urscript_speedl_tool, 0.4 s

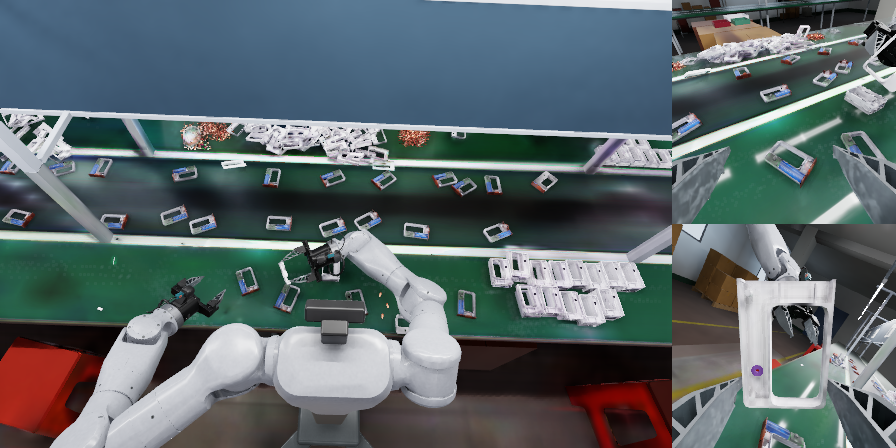R -130 1069 480, -91 0 -41, -35 -50 79, 63. L -356 1069 425, 41 48 77, 87 4 -49, 83. Camera 1258, 2 85 52, 100 -3 0

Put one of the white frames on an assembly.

speedl(in_tool([0.000, 0.000, 0.000, 0.00, 0.00, 0.00]), a=5) # right
rq_move(96) # right
speedl(in_tool([0.094, 0.124, 0.116, -0.42, 0.71, 0.49]), a=5) # left
rq_move(0) # left
